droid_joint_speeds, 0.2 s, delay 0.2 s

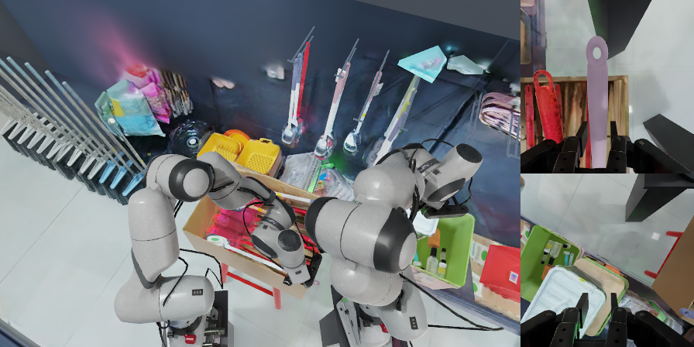R joints -87 -37 53 -158 34 126 116, 278 -523 935, -4 -1 -100, 0 100 -1, 30. L joints 2 46 -52 -145 88 153 -8, 134 -79 715, -7 -11 -99, -87 49 1, 30. Camera -154 39 1988, 51 0 -86, -5 -100 -2

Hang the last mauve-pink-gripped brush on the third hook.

[0.00, 0.00, 0.00, 0.00, 0.00, 0.00, 0.00, 0.66, 0.00, 0.00, 0.00, 0.00, 0.01, 0.00, 0.00, 0.66]
